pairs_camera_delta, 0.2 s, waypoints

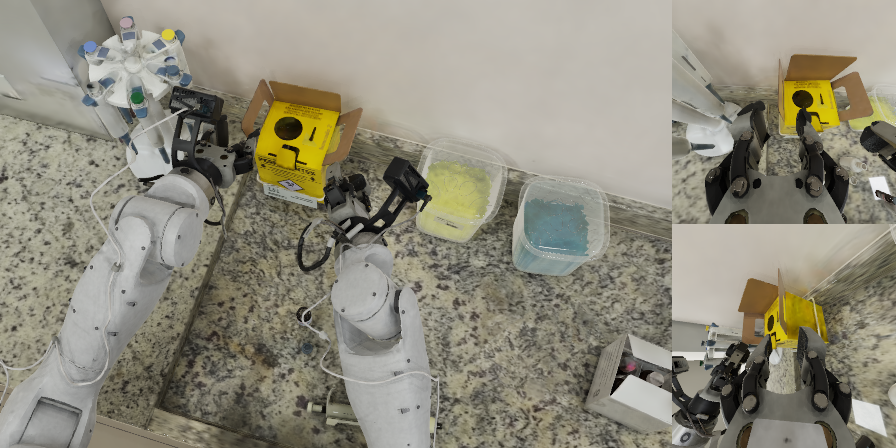R 7 -76 1088, -16 -75 64, 54 48 69, 35. L -148 -138 1087, 34 -60 72, 94 23 -25, 39. Camera 1146, 0 -38 -92

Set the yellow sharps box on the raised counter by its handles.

R: position x=+0 y=-18 z=+9 rotation rx=+0.0 ry=+0.1 rz=+0.1 grip=-1 | L: position x=+7 y=-13 z=+13 rotation rx=-0.2 ry=-0.1 rz=+0.1 grip=-2
